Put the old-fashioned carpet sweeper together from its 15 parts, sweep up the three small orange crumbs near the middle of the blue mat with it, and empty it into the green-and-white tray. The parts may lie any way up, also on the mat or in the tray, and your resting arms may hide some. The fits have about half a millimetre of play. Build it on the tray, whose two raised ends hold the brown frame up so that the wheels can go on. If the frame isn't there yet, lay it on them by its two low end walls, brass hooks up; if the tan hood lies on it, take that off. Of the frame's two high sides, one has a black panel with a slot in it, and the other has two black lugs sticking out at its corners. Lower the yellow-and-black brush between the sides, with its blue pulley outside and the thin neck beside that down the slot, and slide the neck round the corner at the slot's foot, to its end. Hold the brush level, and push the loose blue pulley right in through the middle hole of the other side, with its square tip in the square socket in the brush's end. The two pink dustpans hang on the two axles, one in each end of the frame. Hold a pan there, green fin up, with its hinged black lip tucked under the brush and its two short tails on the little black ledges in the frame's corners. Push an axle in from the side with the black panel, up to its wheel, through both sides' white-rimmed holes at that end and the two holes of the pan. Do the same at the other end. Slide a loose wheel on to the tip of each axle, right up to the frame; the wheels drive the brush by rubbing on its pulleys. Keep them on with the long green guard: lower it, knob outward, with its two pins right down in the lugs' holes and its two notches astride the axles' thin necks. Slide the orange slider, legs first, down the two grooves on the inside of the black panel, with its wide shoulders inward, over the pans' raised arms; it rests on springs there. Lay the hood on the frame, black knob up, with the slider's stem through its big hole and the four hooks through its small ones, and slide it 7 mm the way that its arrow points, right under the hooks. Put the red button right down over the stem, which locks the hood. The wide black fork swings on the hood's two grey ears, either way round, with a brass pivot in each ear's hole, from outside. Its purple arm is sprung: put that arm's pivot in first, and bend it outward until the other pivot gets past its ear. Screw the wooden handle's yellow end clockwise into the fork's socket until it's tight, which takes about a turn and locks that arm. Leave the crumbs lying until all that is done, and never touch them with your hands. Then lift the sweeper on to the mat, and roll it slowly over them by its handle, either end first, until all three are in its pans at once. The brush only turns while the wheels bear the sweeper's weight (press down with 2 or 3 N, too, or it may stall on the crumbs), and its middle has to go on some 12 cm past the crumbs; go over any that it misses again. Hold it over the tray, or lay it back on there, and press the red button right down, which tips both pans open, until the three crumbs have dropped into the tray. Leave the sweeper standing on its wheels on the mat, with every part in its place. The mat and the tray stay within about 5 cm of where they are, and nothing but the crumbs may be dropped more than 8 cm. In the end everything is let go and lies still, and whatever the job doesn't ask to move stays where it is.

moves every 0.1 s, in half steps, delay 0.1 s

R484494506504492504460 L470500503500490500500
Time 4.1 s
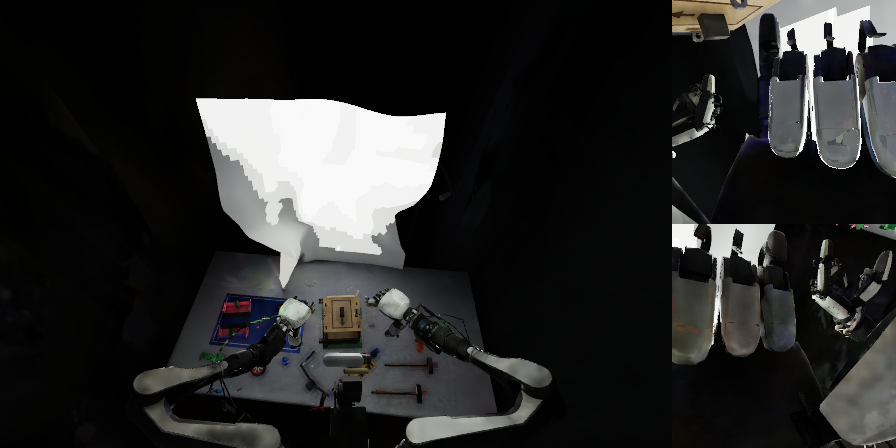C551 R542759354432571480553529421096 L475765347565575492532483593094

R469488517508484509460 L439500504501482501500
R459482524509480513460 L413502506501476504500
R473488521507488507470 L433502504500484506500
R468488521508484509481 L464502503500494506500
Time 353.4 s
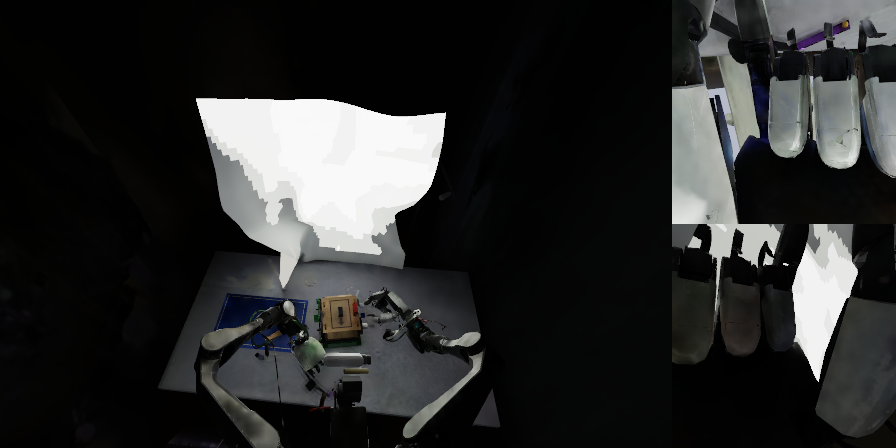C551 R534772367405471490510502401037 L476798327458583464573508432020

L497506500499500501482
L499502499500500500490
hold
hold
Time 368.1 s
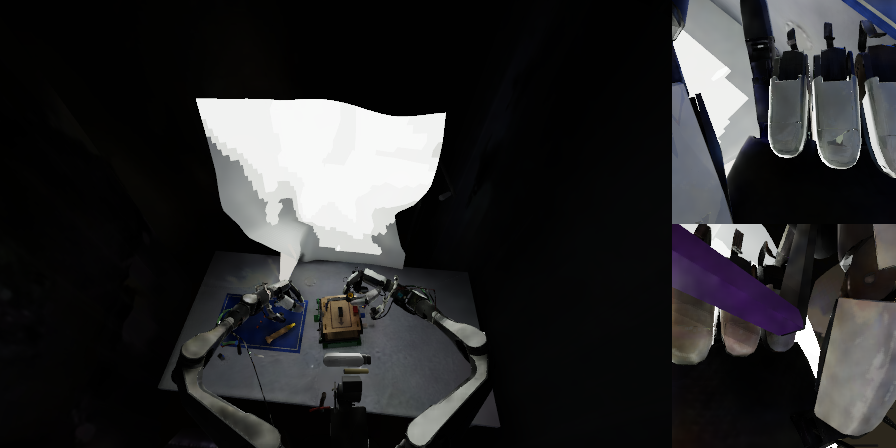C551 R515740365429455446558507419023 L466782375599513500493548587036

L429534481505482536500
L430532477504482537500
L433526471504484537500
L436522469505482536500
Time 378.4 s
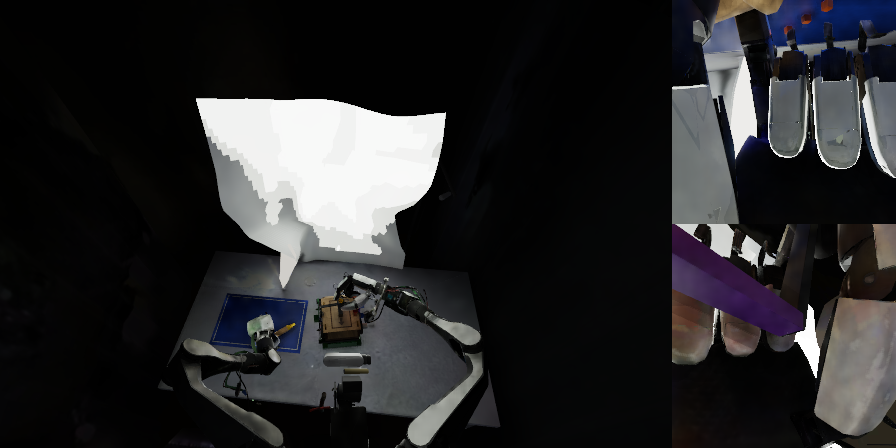C551 R507750364424466445559499419023 L441799348553578534445501584017

L496394514505508512490
L486382535512514522490
L487392536513514526490
L496402534514514528490
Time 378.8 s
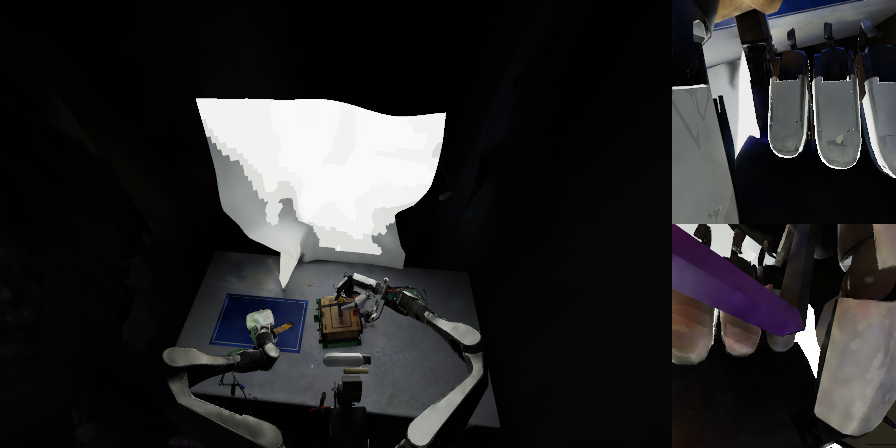C551 R507750364424466445559499419023 L440785348546585527453497588017

L507412531513516529490
L517418528511518527490
L524422527510518526490
L530424524510518526490
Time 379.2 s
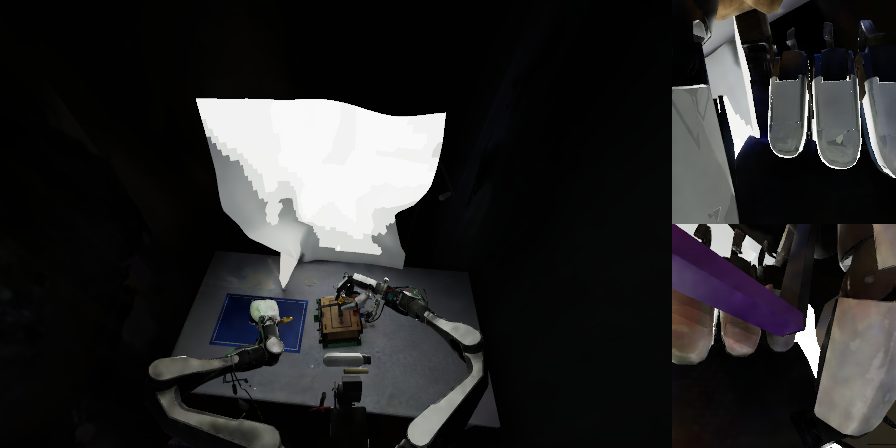C551 R508750364424466445559499419023 L440771351529593524468486594017

L534424526510518526490
L540428523510520526490
L543430523510520526490
L543430520510518526490
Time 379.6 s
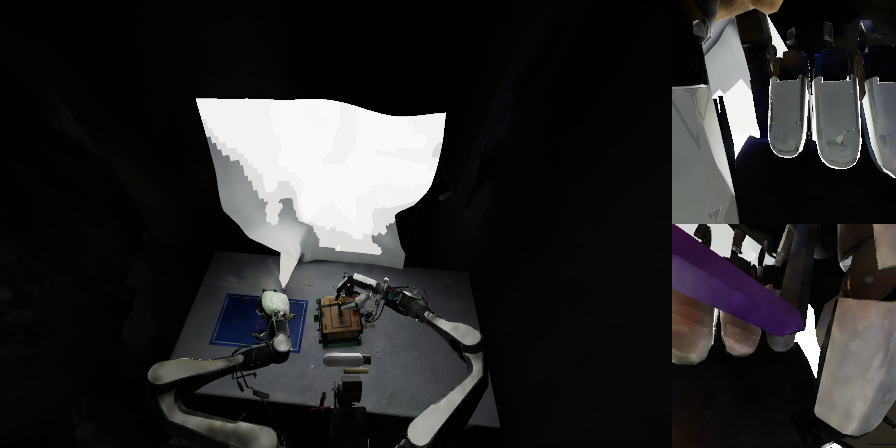C551 R508750364424466445559499419023 L445759354511597522486479597017

L547432519510518526490
L552434518509520524490
L556436517509520524490
L559436517510520526490
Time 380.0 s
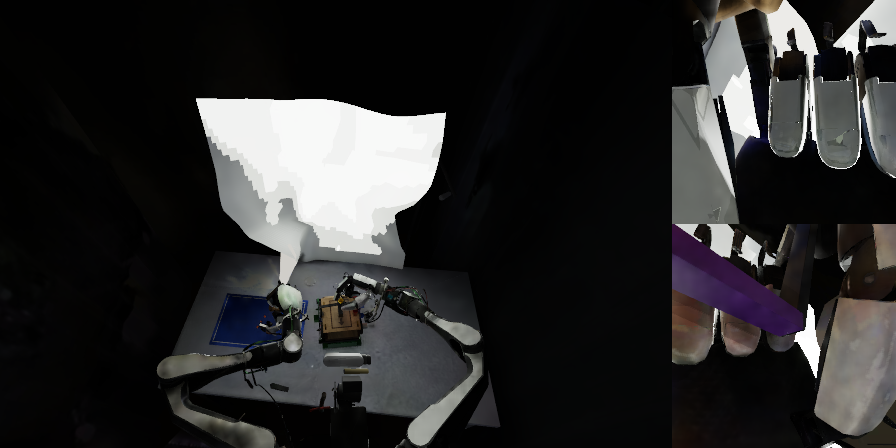C551 R508750364424466445559499419023 L452748357493597524505477597017

L560438516509518527490
L563438516509518527490
L569440516507518526490
L569442516507518526490
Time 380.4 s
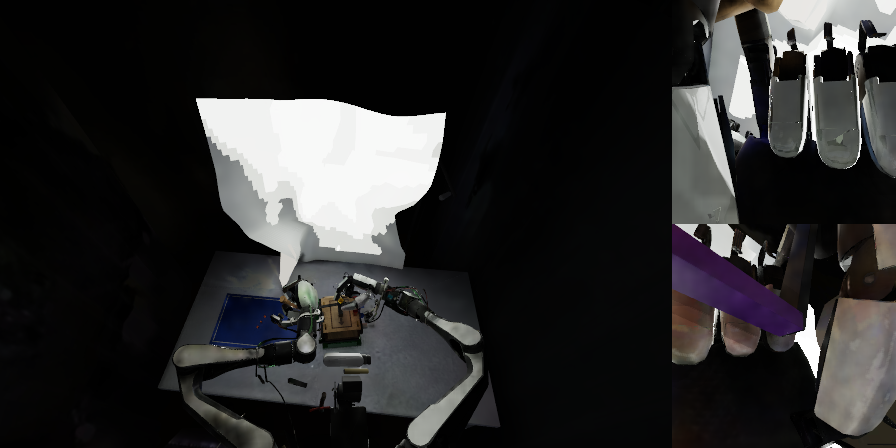C551 R508750364424466445559499419023 L464737360472592528526479594017

L574444513507520526490
L576444512507520526490
L576448509507518526490
L575450508507516523490
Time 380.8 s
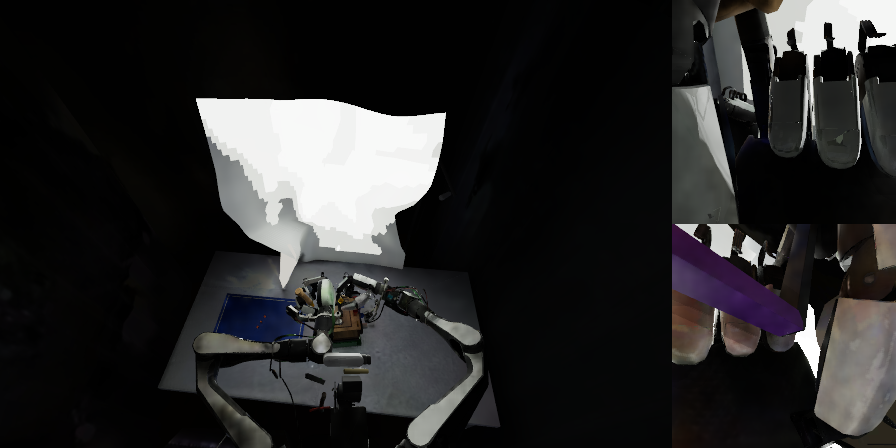C551 R508750364424466445559499419023 L476730361459585533542485590017

L555462507508512515490
L555464507508512515490
L559460506508512520490
L552462507506508516490
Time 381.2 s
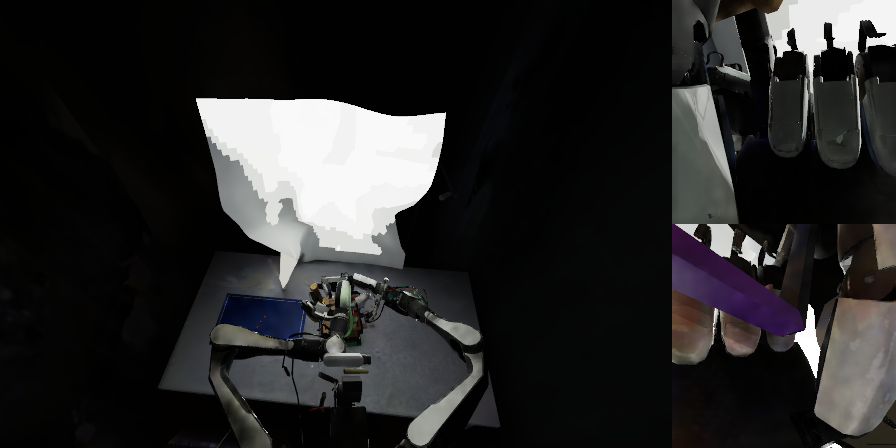C551 R508750364424466445559499419023 L487725362450577539553491584017

L558468504505510512490
L552470504505508512490
L547472504507506510490
L541474503507504507490
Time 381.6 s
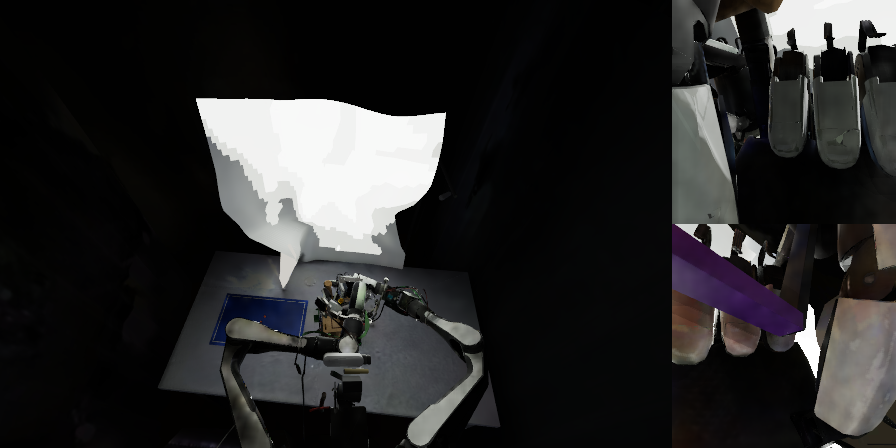C551 R508750364424466445559499419023 L499721363445570545561498579017

L530476503505502506490
L515480502
L510484502506500500490
L508486503504500502490
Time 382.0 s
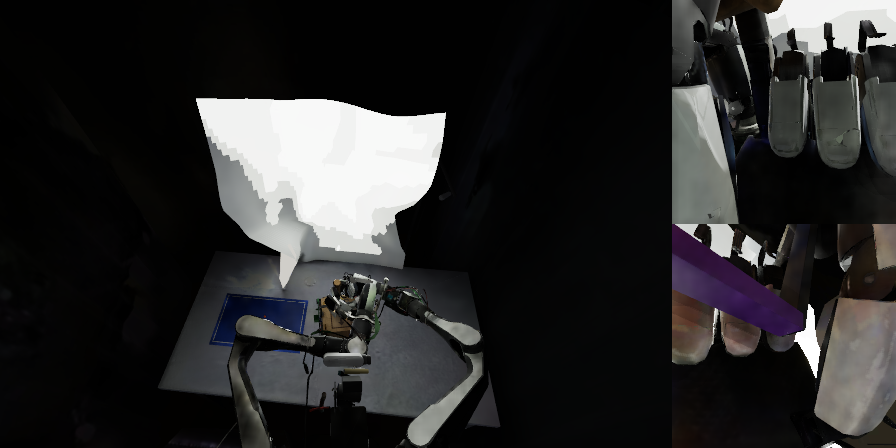C551 R508750364424466445559499419023 L504720363443568547564500577017

L508490503506500503490
L510490505
L510490505506500500490
L511492503504500502490
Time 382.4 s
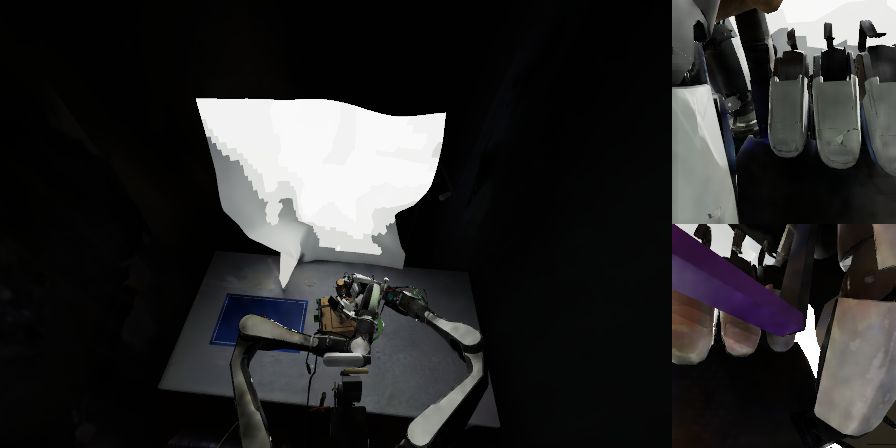C551 R508750364424466445559499419023 L506720363443566548565501576017

L504490502
L499490501
L494488503504496499490
L493486504504496499490
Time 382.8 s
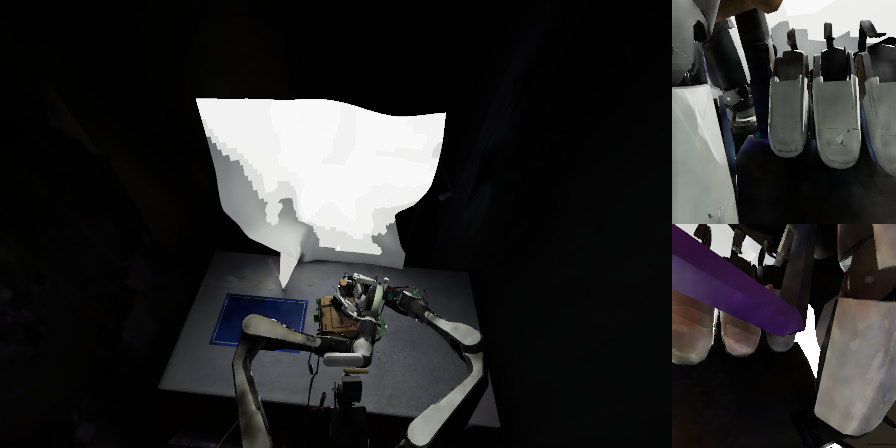C551 R508750364424466445559499419023 L508720363442566549566502575017

L493486504504496499490
L493486504506496497490
L494490503
L496494501
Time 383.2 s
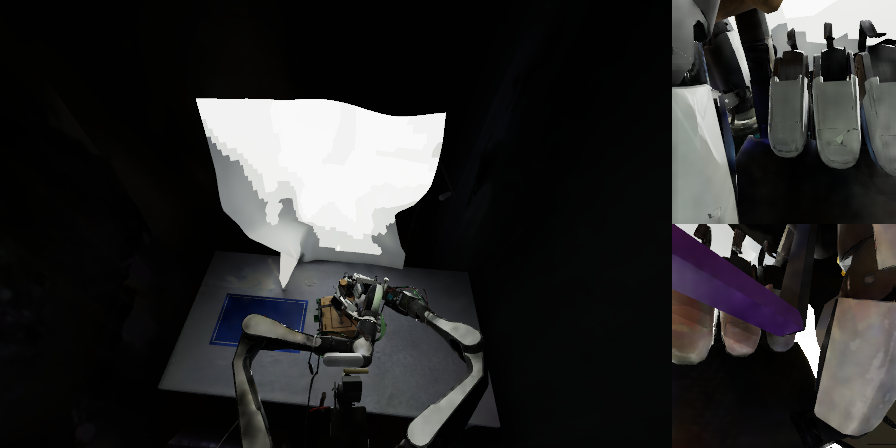C551 R508750364424466445559499419023 L508720363442565549566501576017

L497498500
hold
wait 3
L497504500499500496490
L493510501500500492490
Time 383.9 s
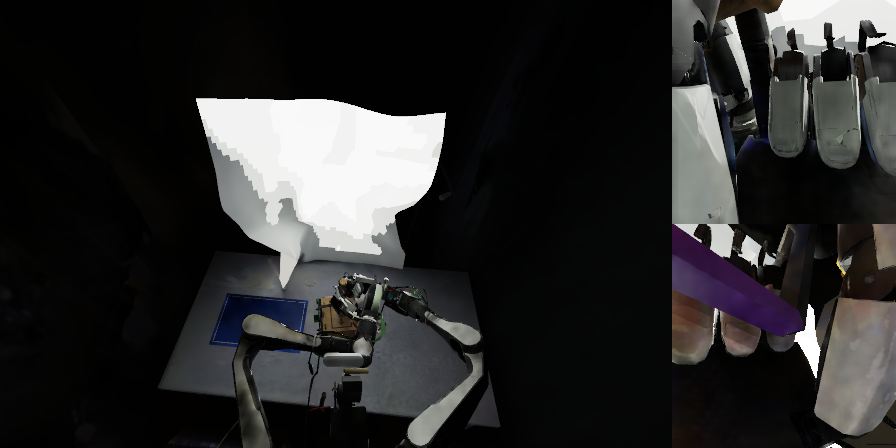C551 R508750364424466445559499419023 L508719363442565549565500576017

L492512500499500490490
L492508500500500494490
L494512500
L499516501
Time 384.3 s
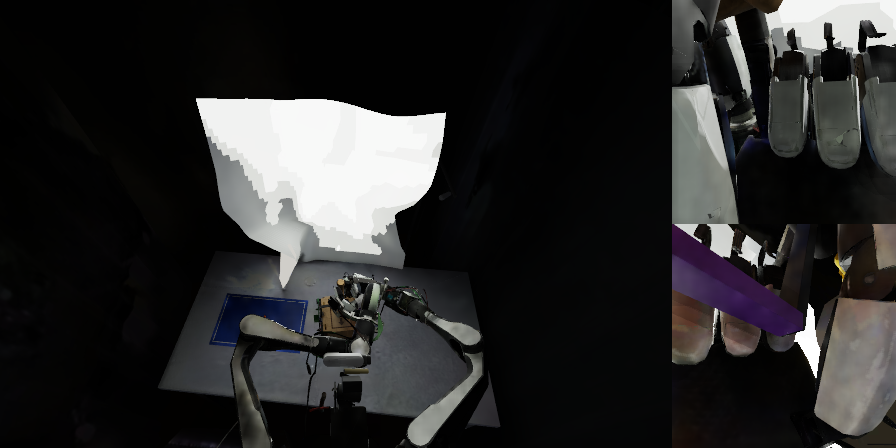C551 R508750364424466445559499419023 L506720364445568549564496576017

L500514500
L500510500
hold
hold
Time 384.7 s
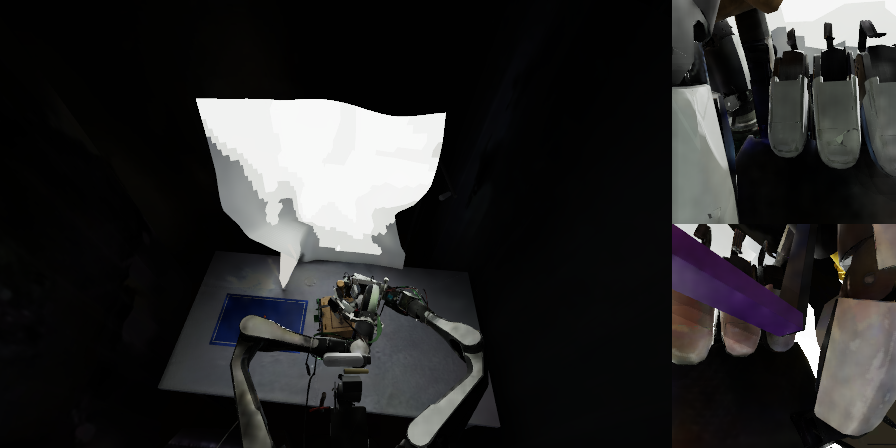C551 R508750364424466445559499419023 L506722363445568549565496576017

hold
L503508500497500506490
L506512500495500510490
L506516500495500507490
L507518499
L506518500
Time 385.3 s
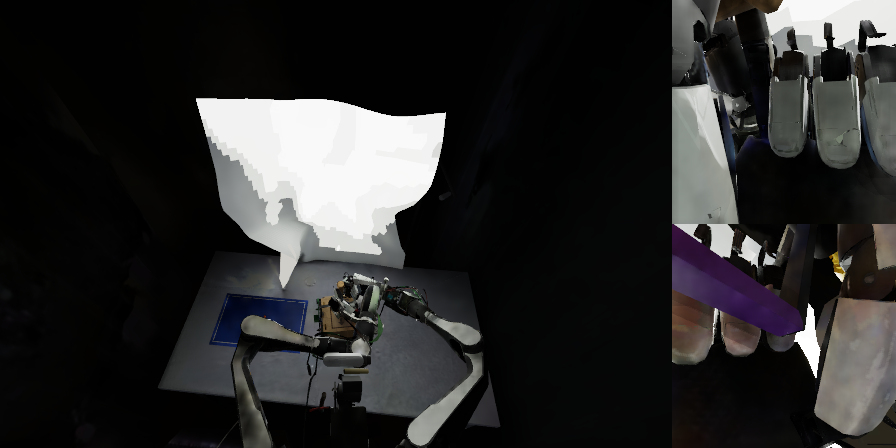C551 R508750364424466445559499419023 L507724364443567548565500576017

L503516500
L501516499
L501516499
L501512499
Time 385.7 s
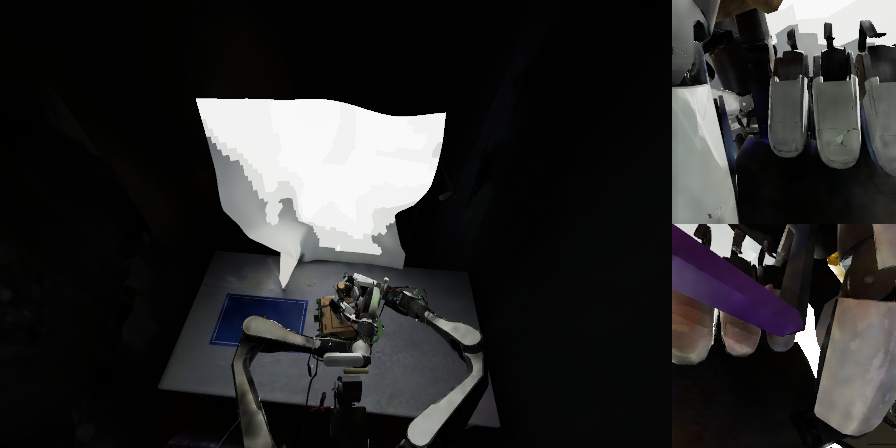C551 R508750364424466445559499419023 L507726364443566548565501576017

L501508499
L500504500
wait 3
L500502500500516500490
L500502500501530501490
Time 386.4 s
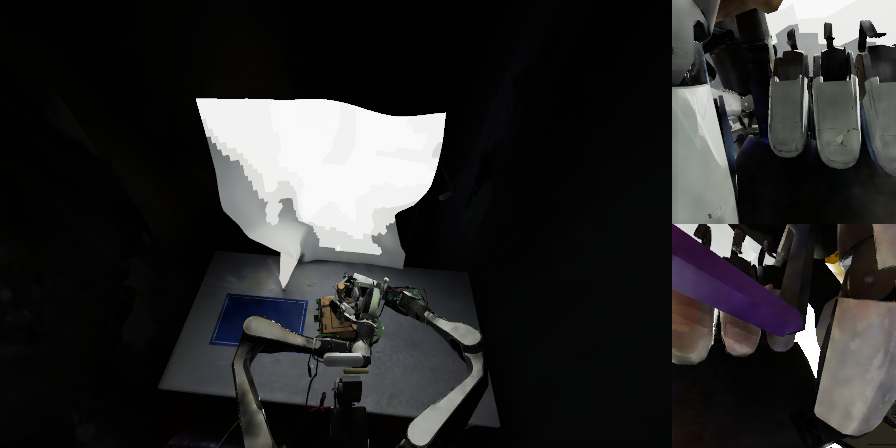C551 R508750364424466445559499419023 L507727364443566549566500575017

L497500500500538500490
L496500501500540500490
L496498501501540499490
L493498501501538499490
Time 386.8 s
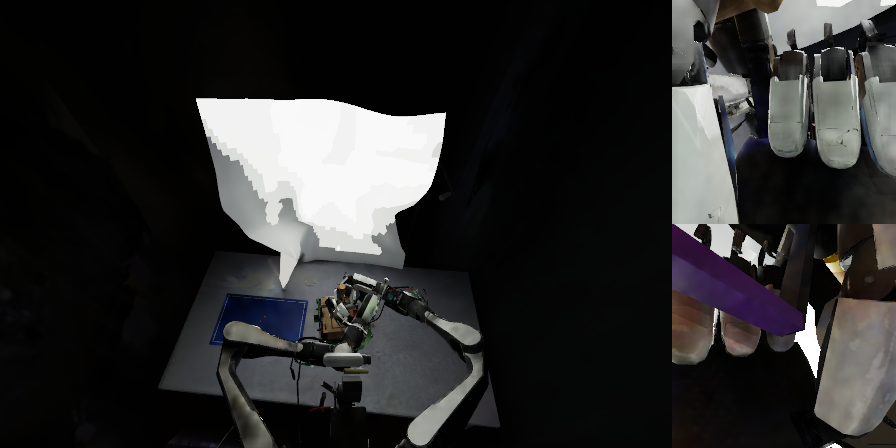C551 R508750364424465445559499419023 L508728364458566563584501555017

L493498501500538500490
L494498500500538500490
L491498502500538500490
L491498505500538500490
